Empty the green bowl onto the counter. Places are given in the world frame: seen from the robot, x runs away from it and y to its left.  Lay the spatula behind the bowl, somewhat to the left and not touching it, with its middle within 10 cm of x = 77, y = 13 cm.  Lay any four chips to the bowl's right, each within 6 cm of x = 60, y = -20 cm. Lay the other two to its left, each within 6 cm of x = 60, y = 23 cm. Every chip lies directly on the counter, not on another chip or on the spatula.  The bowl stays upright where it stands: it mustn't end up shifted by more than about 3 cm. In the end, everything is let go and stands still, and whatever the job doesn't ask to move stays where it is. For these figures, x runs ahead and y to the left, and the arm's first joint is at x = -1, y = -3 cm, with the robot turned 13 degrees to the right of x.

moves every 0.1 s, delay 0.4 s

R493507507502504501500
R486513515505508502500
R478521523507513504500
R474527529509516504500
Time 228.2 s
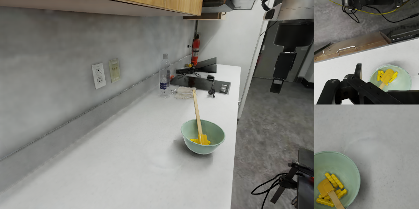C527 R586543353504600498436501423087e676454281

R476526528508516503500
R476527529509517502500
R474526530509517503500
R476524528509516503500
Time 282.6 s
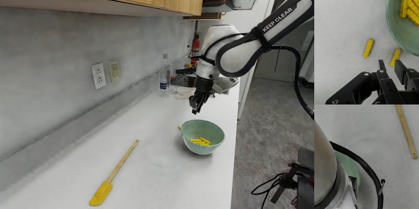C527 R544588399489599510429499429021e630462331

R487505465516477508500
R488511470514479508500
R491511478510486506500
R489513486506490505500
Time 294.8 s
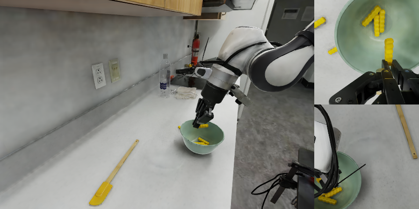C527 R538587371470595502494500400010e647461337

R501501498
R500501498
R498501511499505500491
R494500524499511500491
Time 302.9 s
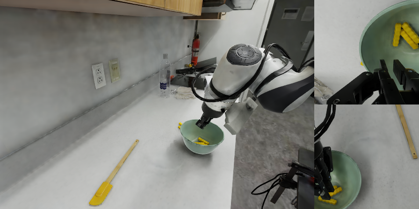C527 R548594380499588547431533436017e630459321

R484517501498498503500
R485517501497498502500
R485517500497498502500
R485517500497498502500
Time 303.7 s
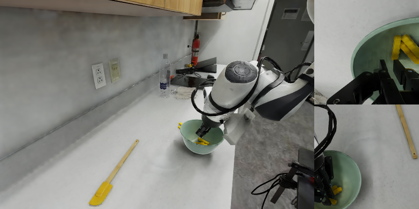C527 R549603380499589546431533436017e626462327

R484507498497498502500
R484507498497498502500
R488507499497499502500
R492506499
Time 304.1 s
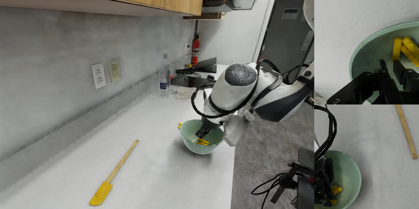C527 R549605381499588547431533436017e625463328

R496504500
R498501500
R500499499
R501498499
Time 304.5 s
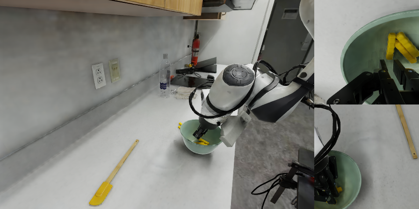C527 R546606380497589545431531435017e623464328

R502498499
R502498500
R502498500
R502498500
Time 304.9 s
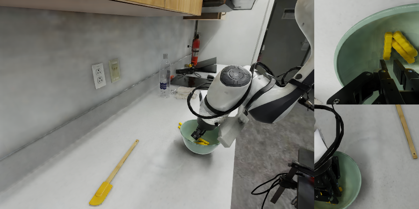C527 R545607380496590544430529434017e622465330

R502498500
R502498500
R502498500
R502498500
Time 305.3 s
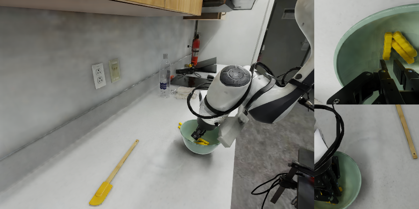C527 R545607380496590544431530434017e622465329

R502498499
R502498499
R502498499
R502499499
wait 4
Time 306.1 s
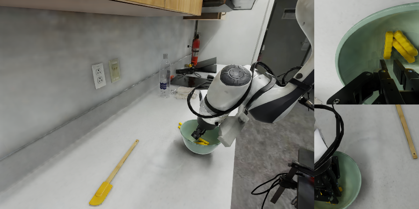C527 R545607380496590544431530434017e623465329

hold
hold
R499502501
R498504502
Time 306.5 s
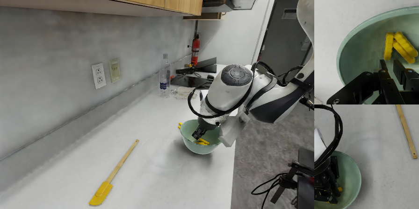C527 R546606380497590544431530434017e623465329

R498505503
R499507503
R499508503
R498509502
R498510502
R498511502
R497512502
R497512502
R497511501
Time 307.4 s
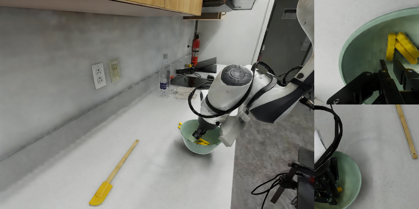C527 R546607381497590544431530434017e623465329

R498511501
R497510501
R497509501
R496508501
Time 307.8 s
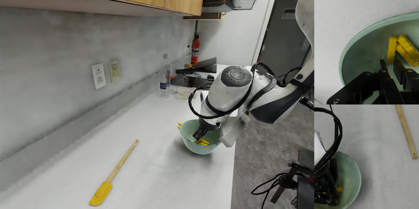C527 R547608381497590544431530434017e623465330

R496507501
R496507501
R496507501
R496505501
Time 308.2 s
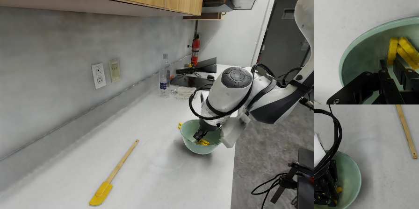C527 R547608381497590544432530434017e622465330

R495503502
R496500502
R497499502
hold
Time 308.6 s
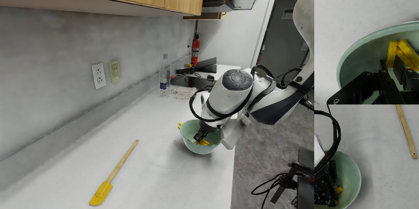C527 R548610380497590544432530434017e622466331

hold
hold
hold
hold
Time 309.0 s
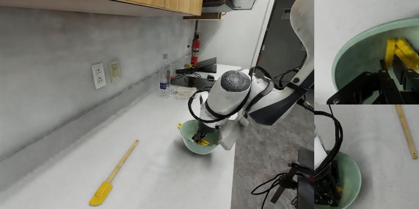C527 R546610381496590544431530434017e621467331

R501500499500500499490
R501500499500500499490
R501500500500500499493
hold
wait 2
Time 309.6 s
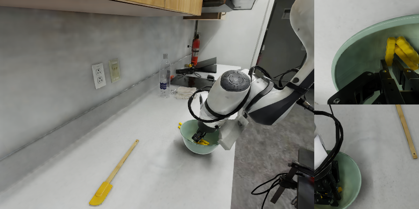C527 R546610381496590544431530434012e621467331

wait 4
R501498499500500499492
R501496499500500500492
R501492498500499500492
R501488497
R500476499496498503492
R499465502492498506492
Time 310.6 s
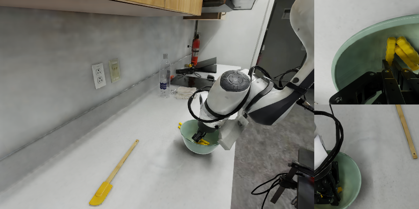C527 R546610381497590544431530434009e621467331

R498450506486496511492
R501443509484495514492
R505451509488496512492
R507456508491496510492
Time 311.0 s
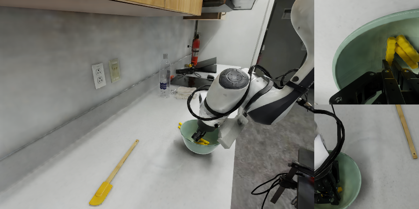C527 R545609381497591542431528434009e623466331

R505461503491496510492
R502472500494496508492
R504481501498497505492
R505489501501498503492
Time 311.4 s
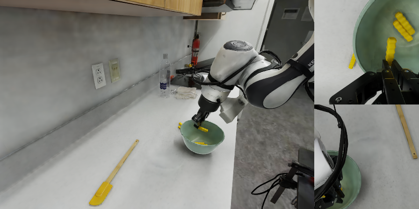C527 R544596385486595527430510430009e631461328

R504494499
R504494500
R503493501502499502492
R504494502
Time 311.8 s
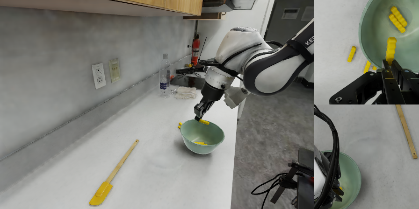C527 R544589385480596519431500427009e636458326

R503495502
R502496501
hold
hold
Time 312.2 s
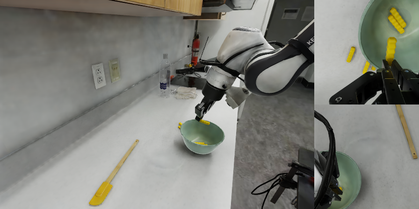C527 R544588385479596519432499427009e636458325

hold
hold
hold
hold
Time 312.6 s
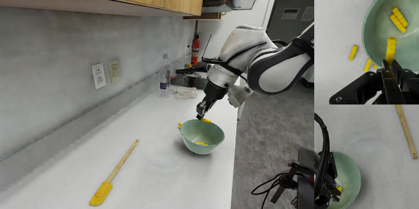C527 R545587385478596520432500427009e637457324

hold
hold
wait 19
R498500513500504500492
R495500526499508499492
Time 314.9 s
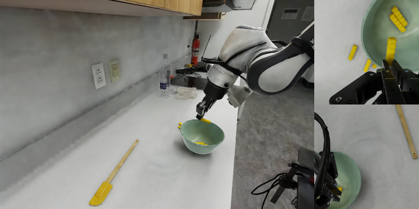C527 R544587385478596520432500427009e637457324

R493501539498512498492
R490503545497515498492
R488505546497517497492
R487508546497519497492
R486509547497521497492
R487509538497518497492
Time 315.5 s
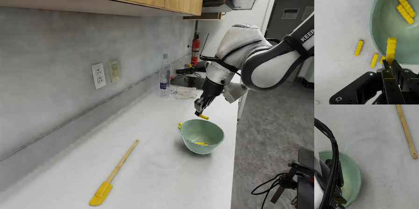C527 R544586393479596520428499431009e636459327

R488515537498516497492
R488520537498516497492
R490522536499515496492
R492532524499515496492
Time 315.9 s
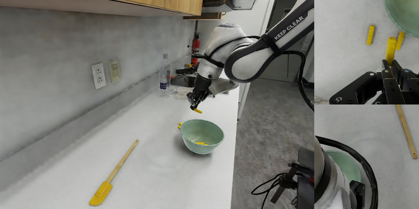C527 R542587407484597520417498444009e633464336

R494537512499514497492
R495538502499513497492
R496533498500511497492
R497525499501509498492
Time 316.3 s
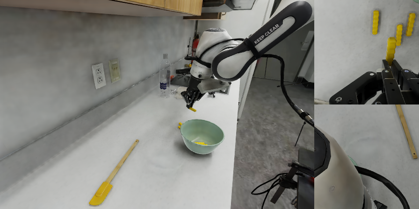C527 R540592417488597519410497456009e629471343

R497519500502508498492
R498514501502507499492e487507499
R498512501502506499492
R497510501502505500492
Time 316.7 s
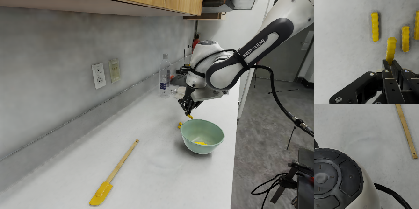C527 R539603417492598517406498465009e625477348

R496508500502504500492
R496507500502504500492
R496508500502504500492
R496508501502503501492
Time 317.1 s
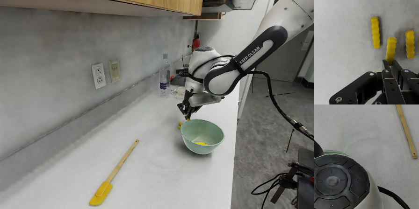C527 R540609417494598517405500469009e622479349

R496506501502503501492
R497503501502503500492
R497501501502503500492
R497499501502503500492
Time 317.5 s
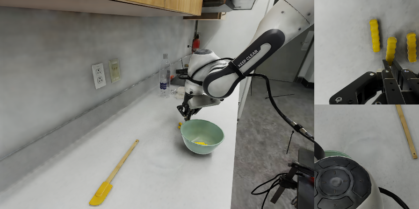C527 R540611417495598517405500470009e621480349

R497499501502503500492
R498500501502503500492
R498500500502502500516
R499500500502501500516
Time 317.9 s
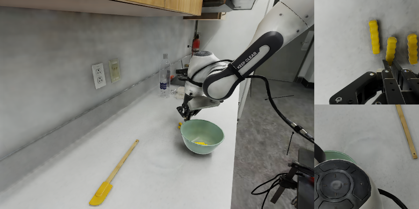C527 R539612417494598516404500470009e620481350

R500500501501500500514
R501500501500500500506
hold
hold
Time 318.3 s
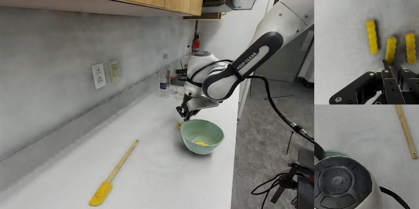C527 R539612417495598518404500472014e620481350

hold
hold
hold
hold
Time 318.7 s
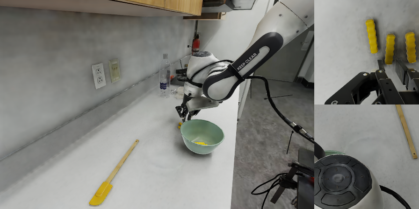C527 R539612417495598518404500473024e619481349

hold
hold
hold
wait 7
R500488497500498500510
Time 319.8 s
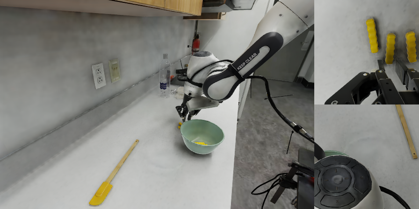C527 R539612417495598518404500473024e620481349

R500476495500496500510
R501461486501489500507
R503450478502483500500
R508445467502478500494
R512445459502476499494
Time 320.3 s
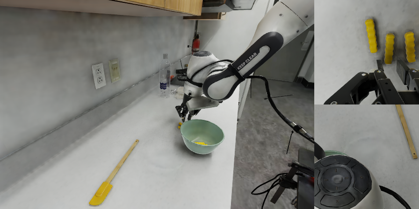C527 R538611417494598518404499472032e620481349

R515451453502476499500
R516458449503475499500
R516469446503476500500
R515477445503477501500
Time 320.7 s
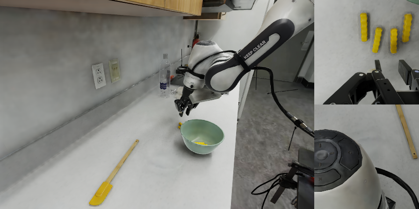C527 R534600413488598519410498456031e624475346

R515485456502483500500
R515491457503482500500
R513495457503480501500
R512504456504477501500
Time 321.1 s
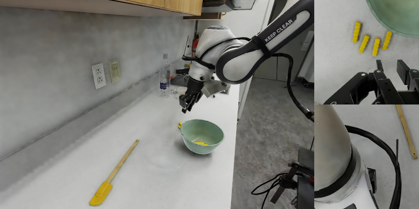C527 R534588400483597517425498434029e631466338

R512512457504476501500
R512524466504477501500
R511531475503478502500
R509529484503482501500
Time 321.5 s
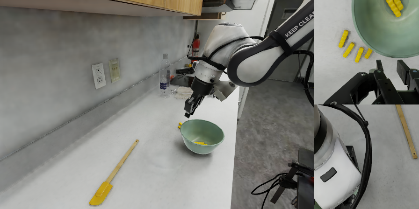C527 R534586387478597514440498420029e634461332

R506530490502485502500e492509514
R504528494502487502500
R502526496502489501500
R501522495502490501500
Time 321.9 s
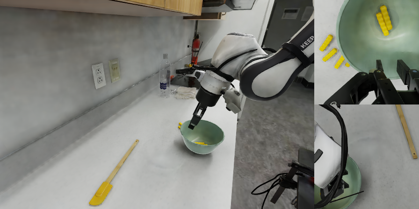C527 R536593377474596511461500408029e634461331

R500514497502493501500
R500511498502496501500
R500510500
R500510500
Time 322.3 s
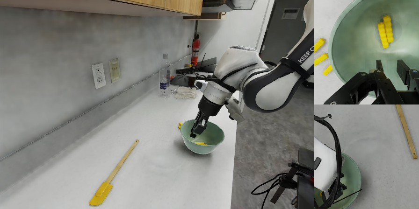C527 R537601375472596508473500404029e633464335

R500510500
R500510500
R499509501
R499506501
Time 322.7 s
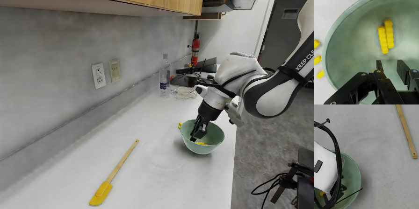C527 R537605374471595508477501403029e631466338

R498504501
R498501502
R498500502
R498500502
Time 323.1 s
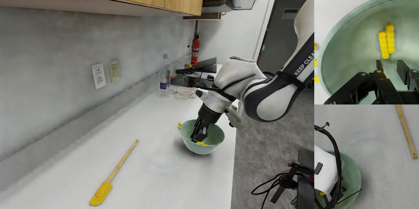C527 R538608374471595508479501402029e629467339

R498500502
R498500501
hold
hold
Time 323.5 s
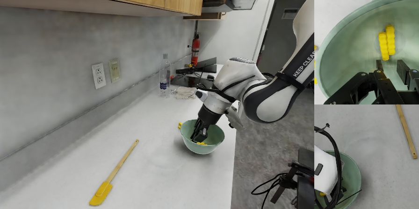C527 R538608374471595508479501402029e629467339

hold
hold
hold
hold
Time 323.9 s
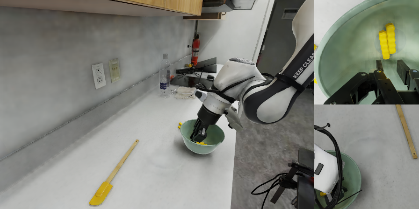C527 R537608374470595509477502403029e628467339

hold
R499501500
R498503501
R498504501
R498506501
R499506500
R499507500
R499506500
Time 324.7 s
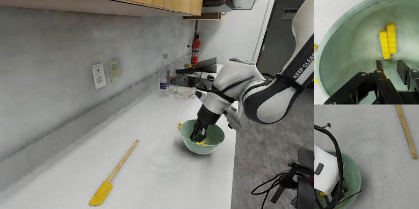C527 R537608374470595509477502403029e628468339

R498506500
R499505499
R500505499
R500503499
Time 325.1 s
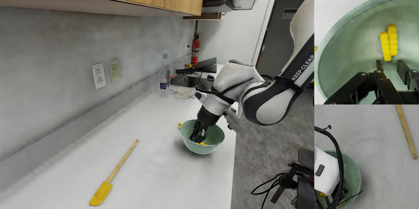C527 R537610374471595509477502403029e627468339

R500502499
hold
hold
hold
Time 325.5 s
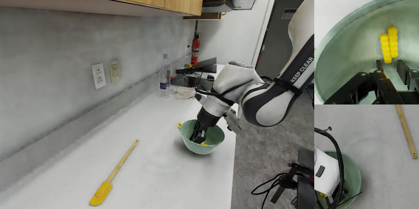C527 R537611374470595509477502403029e626469339

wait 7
R500500500
R500501500
hold
hold
hold
hold
hold
R500500500500500500479
